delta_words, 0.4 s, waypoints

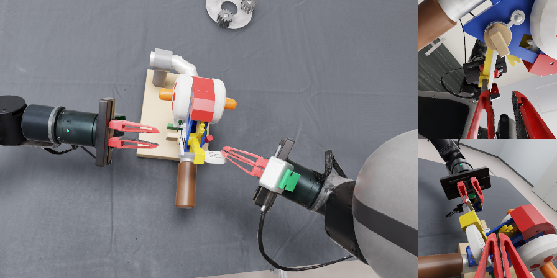R 147 463 146, -87 20 45, 35 -40 85, 0. L 22 502 176, 99 -13 -9, 1 -51 86, 17. Camera 700, 22 92 33, 97 -24 0

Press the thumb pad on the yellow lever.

R left 11 down 7 near 35 tipnear 2 ccw 3 tipleft 2 L right 0 open 1
